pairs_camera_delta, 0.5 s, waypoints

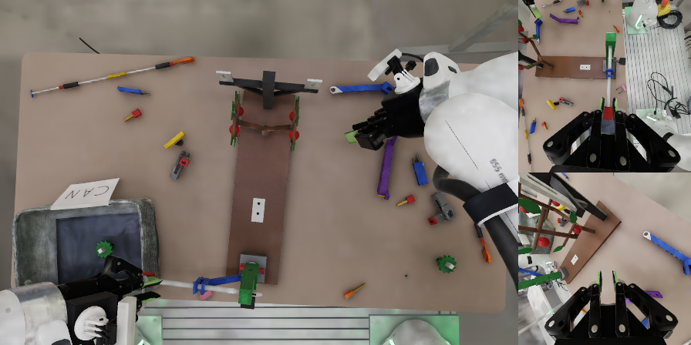R 198 -81 713, -53 12 84, 62 -63 47, 28. L -188 201 602, 52 8 85, -10 99 -3, 21. Camera 852, -2 -2 -100

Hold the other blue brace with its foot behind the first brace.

R: position x=+71 y=-74 z=+41 rotation rx=+21.0 ry=-8.5 rz=-25.0 grip=+1 | L: position x=+0 y=+0 z=+0 grip=+1
